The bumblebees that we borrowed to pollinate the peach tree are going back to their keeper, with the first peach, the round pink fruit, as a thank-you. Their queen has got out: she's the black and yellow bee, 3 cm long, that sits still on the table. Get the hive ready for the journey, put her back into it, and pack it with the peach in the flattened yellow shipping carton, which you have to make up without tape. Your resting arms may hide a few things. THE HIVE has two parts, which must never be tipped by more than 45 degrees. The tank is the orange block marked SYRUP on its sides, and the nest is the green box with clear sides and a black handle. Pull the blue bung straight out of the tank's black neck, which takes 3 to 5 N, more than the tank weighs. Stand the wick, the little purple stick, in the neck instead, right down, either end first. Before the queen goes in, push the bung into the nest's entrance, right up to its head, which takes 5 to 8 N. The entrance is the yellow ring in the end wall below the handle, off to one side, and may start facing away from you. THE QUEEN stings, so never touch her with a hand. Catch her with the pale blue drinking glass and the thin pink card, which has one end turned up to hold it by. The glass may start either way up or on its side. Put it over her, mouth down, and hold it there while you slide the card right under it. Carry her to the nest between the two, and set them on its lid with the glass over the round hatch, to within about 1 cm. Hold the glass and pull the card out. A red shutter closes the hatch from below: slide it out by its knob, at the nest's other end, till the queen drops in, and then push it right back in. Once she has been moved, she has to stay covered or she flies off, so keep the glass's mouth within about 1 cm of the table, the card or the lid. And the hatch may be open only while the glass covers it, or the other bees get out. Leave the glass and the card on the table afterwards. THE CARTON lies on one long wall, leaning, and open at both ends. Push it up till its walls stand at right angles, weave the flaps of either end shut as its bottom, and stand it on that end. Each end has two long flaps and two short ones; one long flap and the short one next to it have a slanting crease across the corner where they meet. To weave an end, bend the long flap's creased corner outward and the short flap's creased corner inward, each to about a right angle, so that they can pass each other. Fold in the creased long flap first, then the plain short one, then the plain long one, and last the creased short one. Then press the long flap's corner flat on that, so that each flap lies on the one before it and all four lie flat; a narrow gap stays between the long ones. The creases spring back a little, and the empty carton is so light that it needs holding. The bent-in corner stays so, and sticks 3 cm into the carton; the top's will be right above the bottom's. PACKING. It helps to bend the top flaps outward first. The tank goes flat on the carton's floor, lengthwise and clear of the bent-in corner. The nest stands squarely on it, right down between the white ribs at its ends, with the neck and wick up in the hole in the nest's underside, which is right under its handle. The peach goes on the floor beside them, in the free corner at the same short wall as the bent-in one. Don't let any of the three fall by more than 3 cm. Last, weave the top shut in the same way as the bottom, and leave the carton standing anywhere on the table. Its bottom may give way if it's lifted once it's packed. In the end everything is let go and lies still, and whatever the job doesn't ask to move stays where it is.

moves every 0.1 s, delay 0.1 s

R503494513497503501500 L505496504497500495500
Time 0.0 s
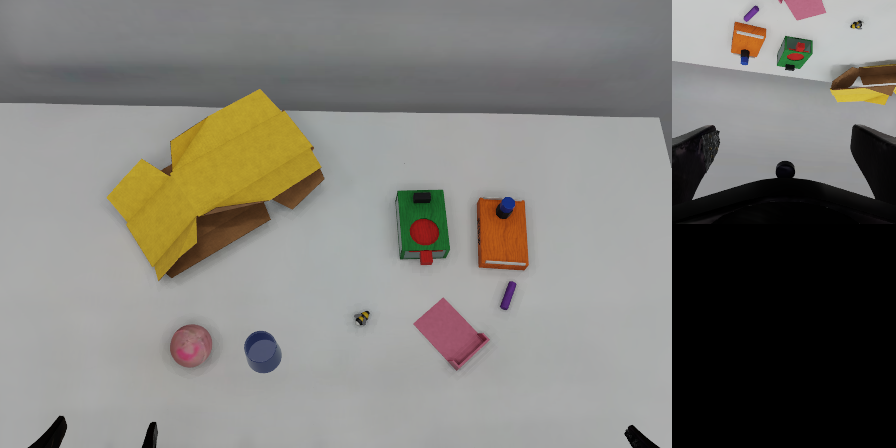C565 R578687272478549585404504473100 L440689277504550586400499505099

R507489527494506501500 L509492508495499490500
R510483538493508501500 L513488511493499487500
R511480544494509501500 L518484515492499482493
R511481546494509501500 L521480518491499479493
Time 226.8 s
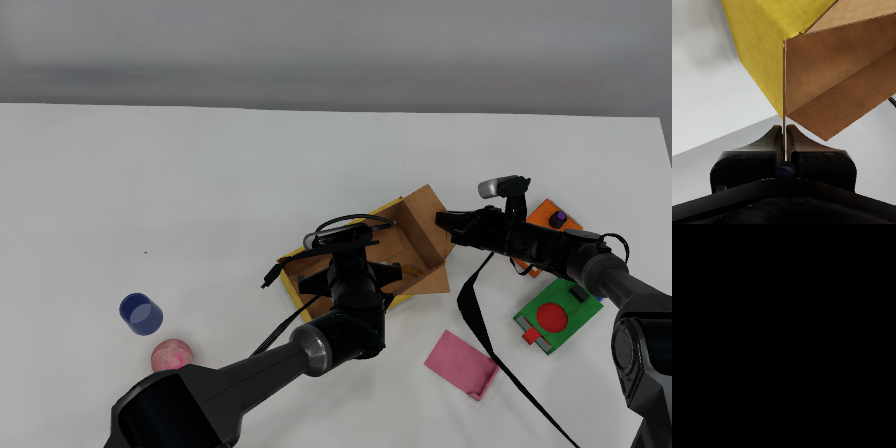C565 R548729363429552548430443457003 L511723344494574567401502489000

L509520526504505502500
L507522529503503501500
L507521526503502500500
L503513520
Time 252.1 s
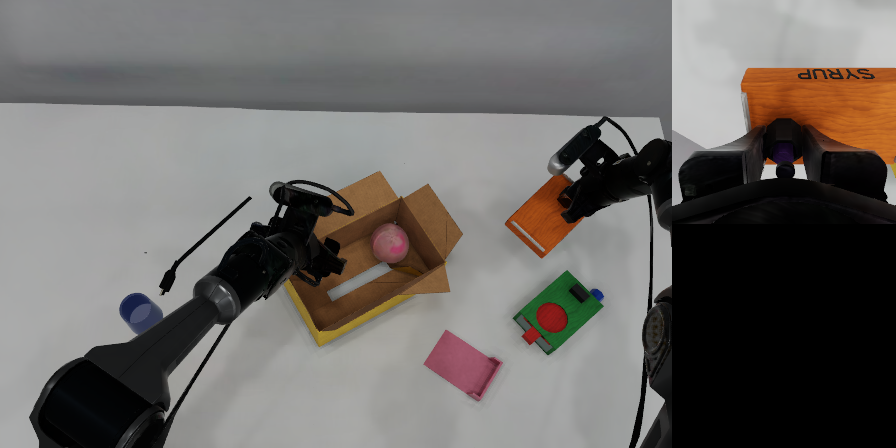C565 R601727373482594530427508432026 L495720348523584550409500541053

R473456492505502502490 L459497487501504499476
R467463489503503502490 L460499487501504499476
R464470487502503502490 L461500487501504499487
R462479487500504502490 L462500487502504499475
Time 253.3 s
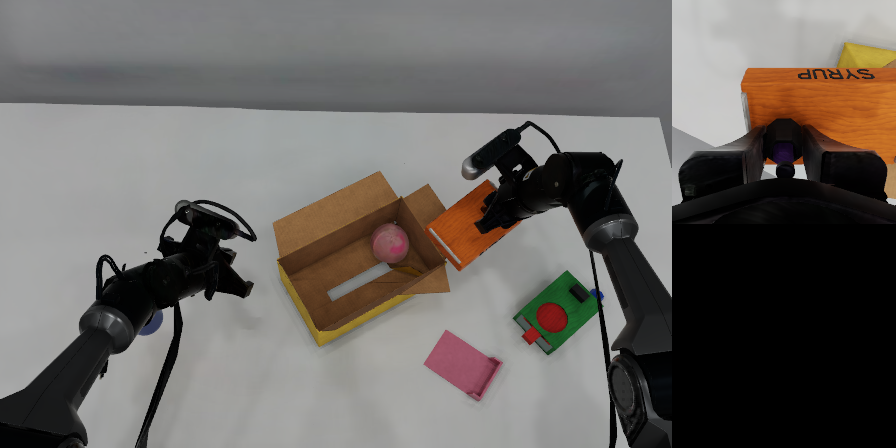C565 R564714360484594529421505438026 L467720341528582551413500549000

R461490488500505502490 L502500495
R461490488499505502490 L501500497
R461489487499505502490
R460489487499505501490
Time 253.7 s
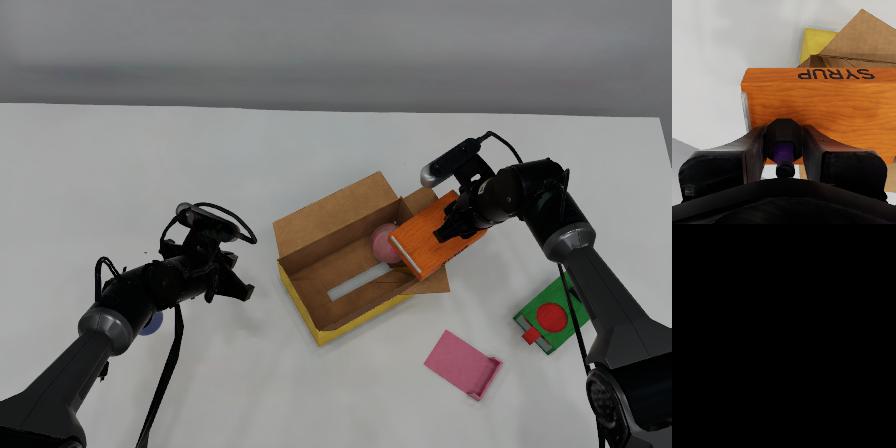C565 R550714356484595527419503441026 L467720340529582549413501549000

R460489488499505501490
R460491489498505501490
R461499489498505501490
R463505489498505501490
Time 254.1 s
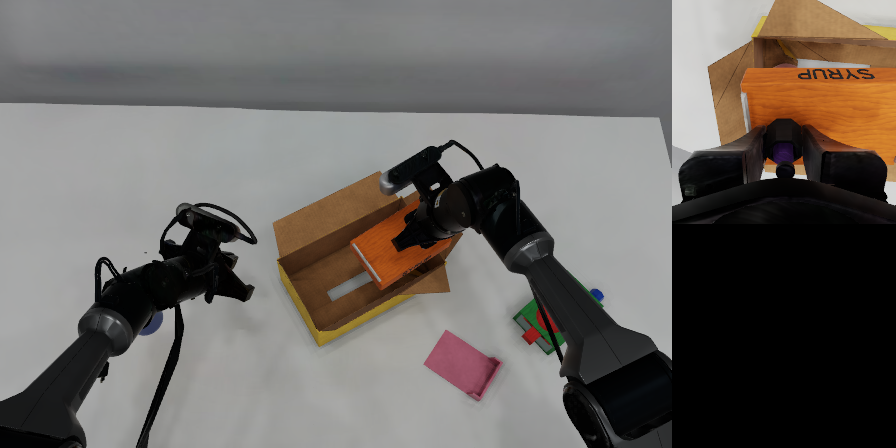C565 R534712350485595526417502445026 L467720340529582549413502550000

R467508491498505501490
R477504496499504501490
R484506499500503501490
R489507501
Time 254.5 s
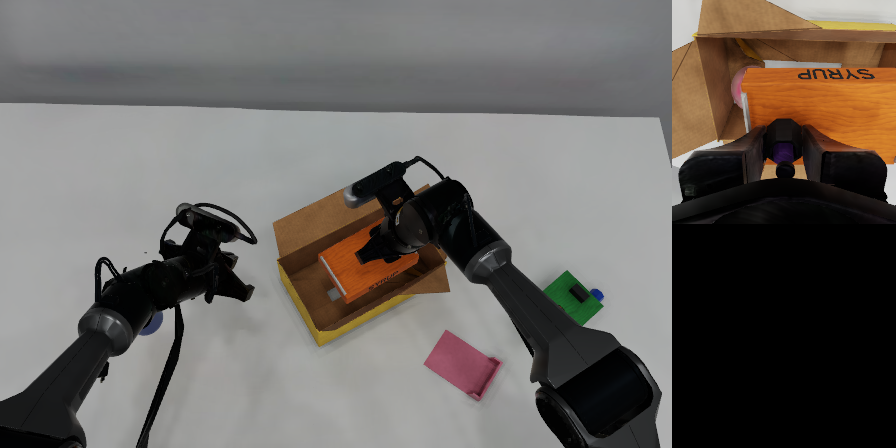C565 R525716347486596523415500448026 L467720340529582549413502550000

R490508502
R490508502502502501490
R491507502
R493505503
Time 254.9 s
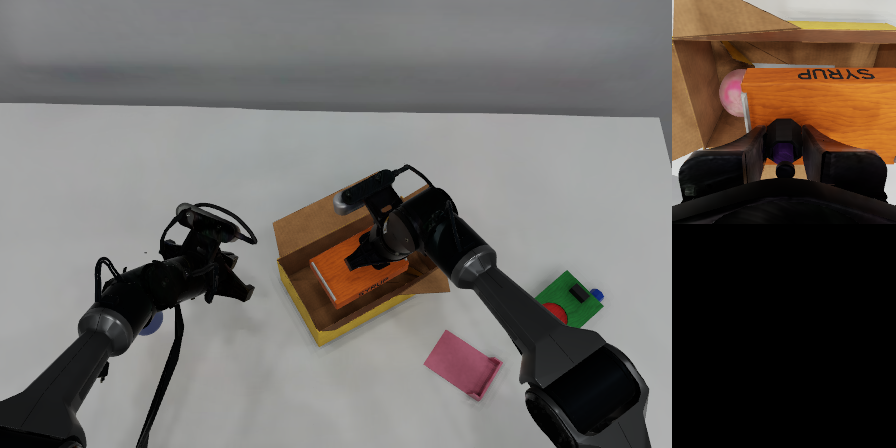C565 R521721345486596523414500449026 L467720340529582549413502550000

R494504504
R495503504
R495503504
R495502503
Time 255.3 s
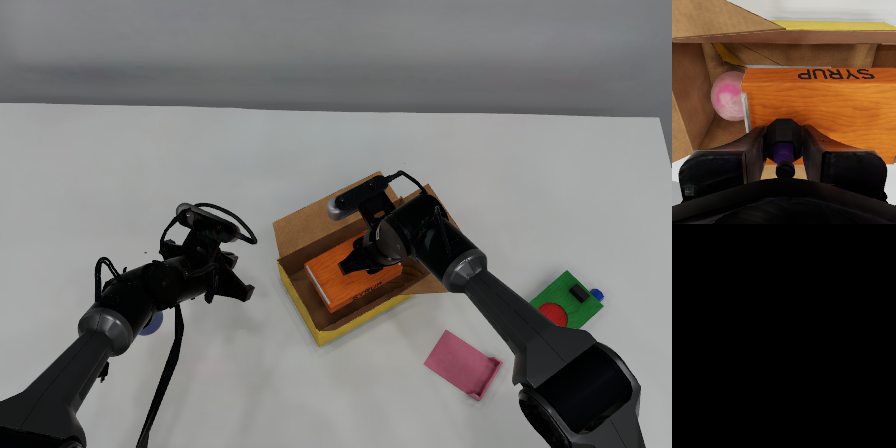C565 R520723345487596523414500449026 L467720340529582549413502550000

R496500504
R498498504
R499497505
R500496505
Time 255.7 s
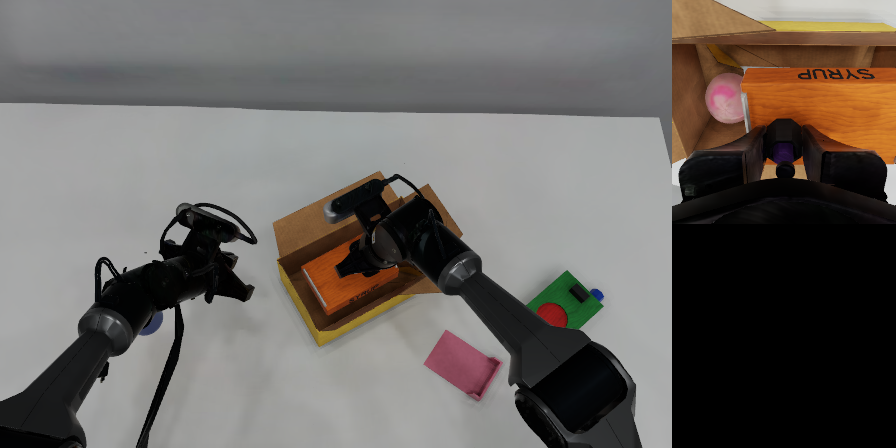C565 R519724344487596523414500449026 L467720340529582549413502550000

R500495505
R500496505
R500496505
R500496504
R500496503
R500497503
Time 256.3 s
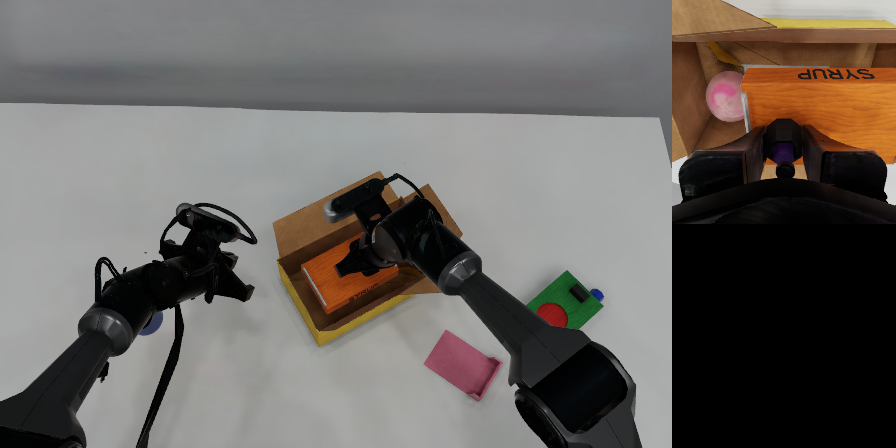C565 R519724345486596524414500449026 L467720340529582549413502550000

R500497503
R500498502
hold
hold
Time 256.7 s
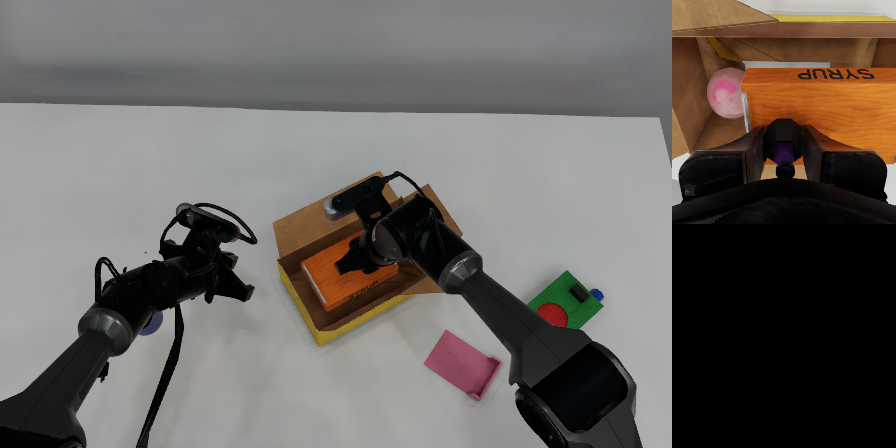C565 R519724345486596525414500450026 L467720340529582549413502550000

hold
R501508498500501500490
R501516496499502500490
R501526495
R501534494
